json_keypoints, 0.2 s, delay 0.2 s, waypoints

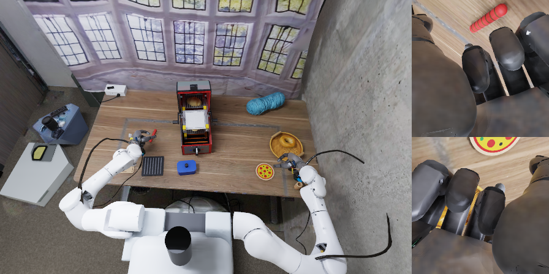R 406 -445 156, 4 52 -85, -74 59 33, 41, tips -47 -140 237, -45 -190 238, -15 -137 142, 7 -135 145, 23 -142 130. L 578 283 105, 43 -60 -67, 50 78 -37, 49, tips -41 135 233, -40 195 234, -12 139 145, 10 140 147, 28 145 133. Camera -161 -49 1350, 52 0 -86, 4 -100 2
{"right": {"points": [401.9, -507.8, 257.9, 428.6, -462.8, 145.8, 383.9, -427.3, 165.7], "thumb": [-47.3, -139.6, 236.9], "index": [-45.0, -190.4, 237.8], "middle": [-14.6, -136.7, 142.3], "ring": [7.4, -135.4, 145.0], "little": [23.1, -141.6, 129.7]}, "left": {"points": [526.4, 354.8, 186.1, 595.5, 309.6, 92.5, 561.1, 256.0, 118.1], "thumb": [-41.3, 135.0, 232.7], "index": [-40.1, 194.9, 233.6], "middle": [-12.3, 139.2, 144.7], "ring": [10.2, 140.3, 146.7], "little": [28.3, 144.8, 133.3]}}

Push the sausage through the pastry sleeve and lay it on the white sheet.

{"right": {"points": [385.9, -517.3, 252.5, 416.4, -481.8, 136.8, 365.0, -440.6, 156.3], "thumb": [-47.9, -138.3, 237.1], "index": [-45.6, -192.1, 238.1]}, "left": {"points": [526.3, 354.3, 185.4, 595.5, 313.9, 89.8, 562.0, 259.7, 112.5], "thumb": [-41.5, 134.4, 232.7], "index": [-40.1, 194.8, 233.6]}}
